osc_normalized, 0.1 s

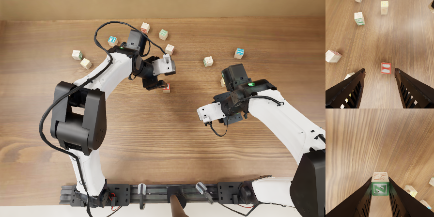R 271 -167 75, 7 14 -99, 95 30 11, 30. L 418 28 77, 9 -61 -79, -99 -10 -3, 58. Camera 65 30 786, 31 0 -95, -2 -100 -1

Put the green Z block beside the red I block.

[0.042, 0.074, 0.004, 0.005, 0.009, -0.019, 0.57, 0.049, 0.059, 0.001, -0.003, 0.003, 0.059, -0.28]
